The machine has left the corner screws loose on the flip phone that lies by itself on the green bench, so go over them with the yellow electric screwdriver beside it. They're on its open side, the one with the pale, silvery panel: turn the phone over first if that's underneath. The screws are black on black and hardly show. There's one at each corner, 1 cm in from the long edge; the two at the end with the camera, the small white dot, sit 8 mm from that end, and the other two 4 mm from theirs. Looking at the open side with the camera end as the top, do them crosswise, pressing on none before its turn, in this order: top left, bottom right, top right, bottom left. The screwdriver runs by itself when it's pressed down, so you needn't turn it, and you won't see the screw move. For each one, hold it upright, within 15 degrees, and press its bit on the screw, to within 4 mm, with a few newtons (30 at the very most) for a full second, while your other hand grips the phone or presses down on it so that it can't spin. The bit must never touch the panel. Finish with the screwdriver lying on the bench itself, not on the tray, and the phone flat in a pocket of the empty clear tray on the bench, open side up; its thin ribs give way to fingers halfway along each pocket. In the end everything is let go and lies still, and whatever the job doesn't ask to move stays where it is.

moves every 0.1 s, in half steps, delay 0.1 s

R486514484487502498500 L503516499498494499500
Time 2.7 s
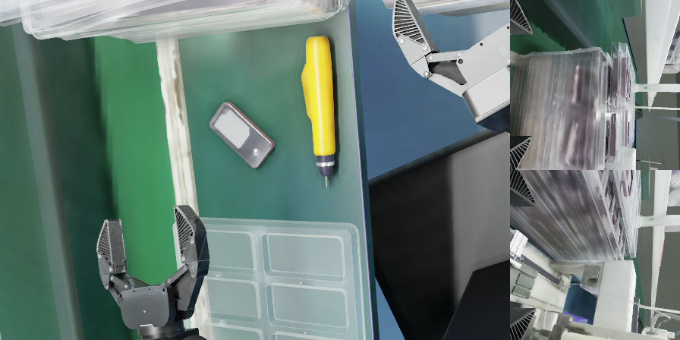C620 R469655272447525581583497555108e546633145 L381654202474522594596500527108e427608068

R472530468476504494500 L505530498495488497500
R458528458472504497492e503516524 L507540499494486495495e479510498
R455528457470506498492e498526535 L507542499496486494495e463514497
R466518469479502496493 L513530502497494496495
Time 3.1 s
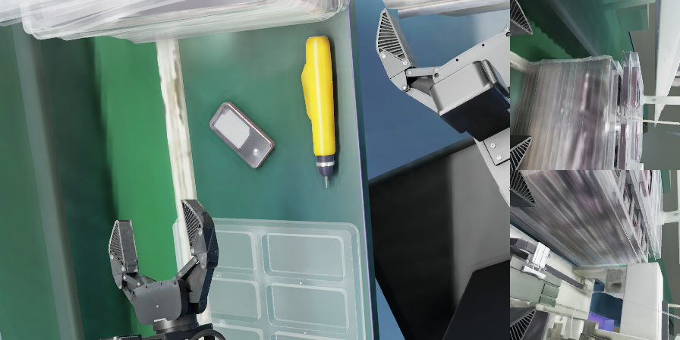C620 R464663265452542577586504552105e544635146 L381660201466526590593500535106e427609069

R464514470481502497492 L511530501496490495495
R463530463473504495495e456540529 L509540500494484495500e481522506
R465516473479502501500e472532533 L508534502496488495500e462520500
R469512477481504497494 L513534505496492495500
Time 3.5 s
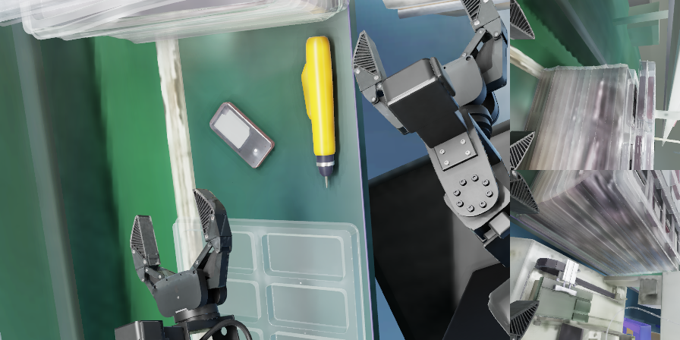C620 R457669257455557569587510549096e538641151 L382667200458530586590499544101e424612070

R465530464473506495495 L511542501496486495500
R464514475479504501500e434530515 L509534500496490495500e478522507
R467518476479504498494e464528544 L508532502496490495493e465526507
R469534468472506493495 L510540503495488497493
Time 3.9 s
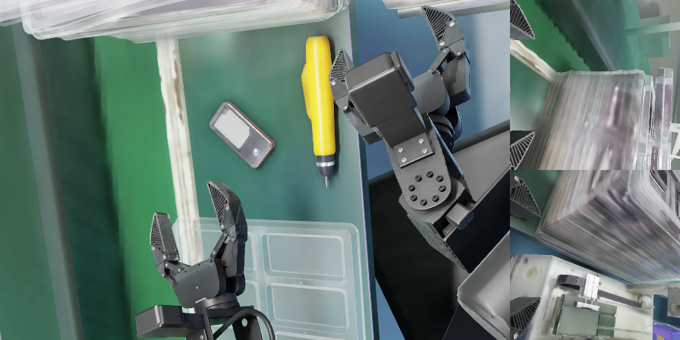C620 R451674250458569560588516544091e527647155 L383675200452534581586498552100e422617071

R476524481482504495500 L513534502496490495494
R472526479479504496494 L509534500496488495495e486526515
R464536461471506494495e481518551 L507540499495484497500e481534519
R470530476479504496500 L511532505497492496500
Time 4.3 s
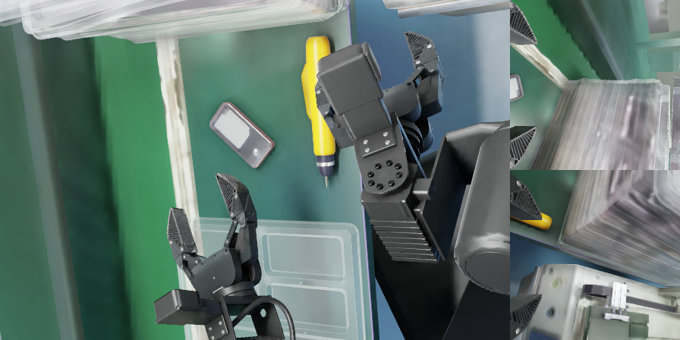C620 R445680243463580548591519537085e521651164 L384682199445538574580498560093e421622074

R470530471478502495494 L511532505497490496500
R465536459470504493495e476510537 L507540499496484495500e497532523
R468526470479502498500e494508538 L508532502496488495500e479528519
R470528471479502496494 L510530507497492496493
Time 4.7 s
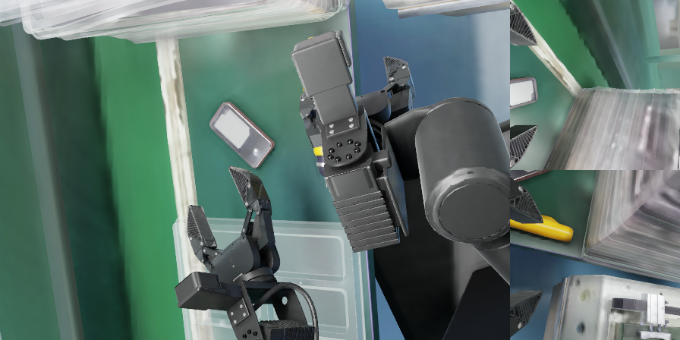C620 R439686236467588534592523531079e517654171 L385690199440542568574498567091e421627078

R466538460471506494495 L510540503496486495493
R468528466476504494500e624464744 L509532500496488495495e491526522
R473526466473502491494e628454786 L506528501495490497495e476528521
R489550461467500481495e583448758 L507534504495490497500
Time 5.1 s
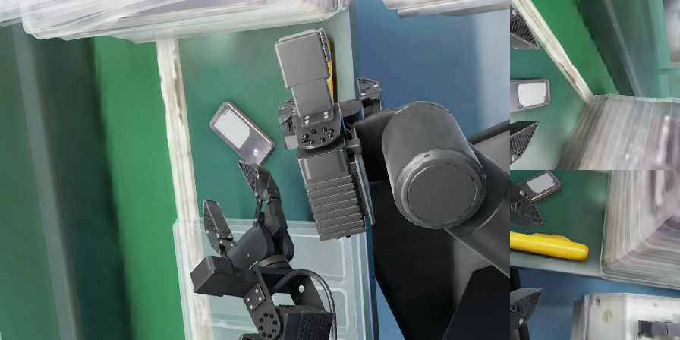C620 R429689230464591521592531524073e519654182 L386696199435546561568499573085e420632082

R512564468472504476500e538452672 L509528505497492496500
R506552483481504481494e495474585 L505522503499492497500e484520519
R481532477481502493494 L504522500498492499500e474522520
R473524475481502497500 L506518505498494499500
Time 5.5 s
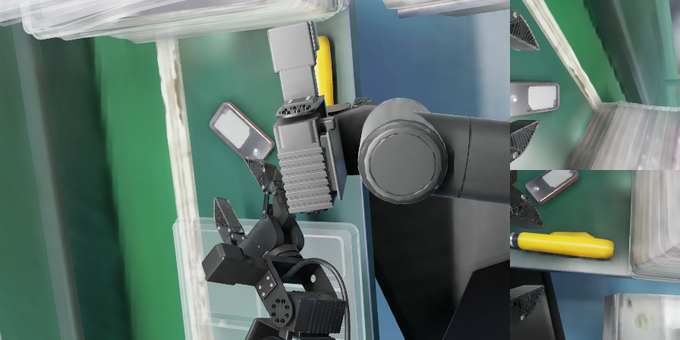C620 R428698223474596504595525517067e527648211 L387702198432549555563500578082e418636086

R481518481486502497500 L505514503
R485514486488504496500e485490528 L504506502e475510510
R487512486490504497500e490486537 Le465510507
R490512493495500497500 L501498507
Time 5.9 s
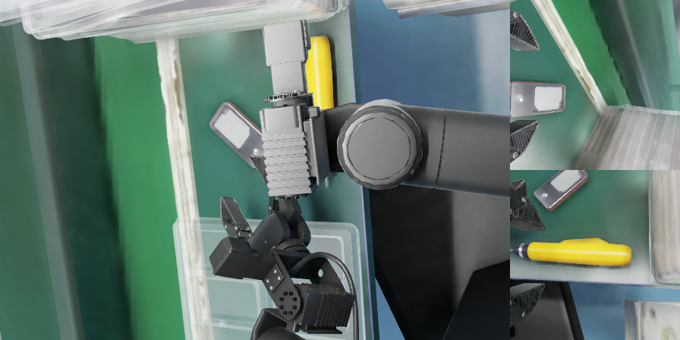C620 R423701218476597494596525512064e522648213 L388704198431550552560500580082e416638088

R492510494494500499500
R490508493494502499500
R490508493494502499500e493488528 Le475506505
R491508491492502498500e492482537 Le472506506
